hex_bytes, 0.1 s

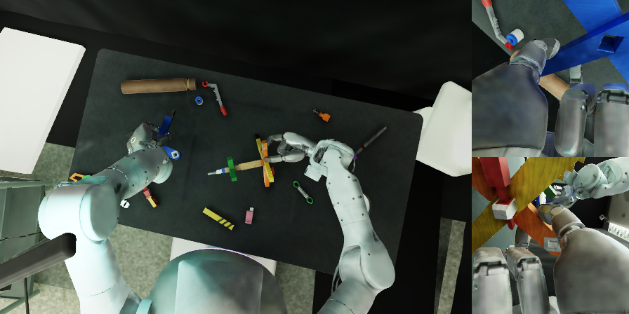R 91 1175 56, -89 22 -40, 16 -68 -72, 24, tips -48 -80 197, -46 -112 198, -27 -79 96, -7 -82 91, 12 -87 82. L -241 1203 129, 35 93 13, -88 28 38, 24, tips -50 78 194, -50 113 194, -26 78 96, -7 82 92, 11 86 82. Camera 1287, 0 100 4, 100 0 0

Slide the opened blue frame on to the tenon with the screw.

800800800800800800FFF8008008008008008008008008008008008008008008007FC79A7E38427CA73FFFF800800800800800800800800800800800800800800800
